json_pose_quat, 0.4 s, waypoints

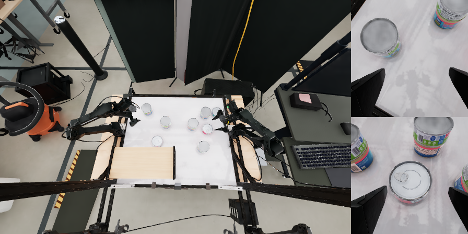R 60 -295 83, -11 72 -68, 99 14 -1, 80. L 94 297 151, 25 -43 -86, -87 -49 -1, 79. Camera -305 -3 1023, 41 1 -91, 2 -100 -1
{"right": {"position": [0.060, -0.295, 0.083], "rotation": [0.306, -0.602, -0.691, -0.258], "gripper": 0.080}, "left": {"position": [0.094, 0.297, 0.151], "rotation": [0.127, 0.833, -0.489, 0.227], "gripper": 0.079}}

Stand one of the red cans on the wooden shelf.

{"right": {"position": [0.048, -0.296, 0.071], "rotation": [0.314, -0.599, -0.688, -0.261]}, "left": {"position": [0.094, 0.296, 0.152], "rotation": [0.127, 0.833, -0.488, 0.227], "gripper": 0.080}}
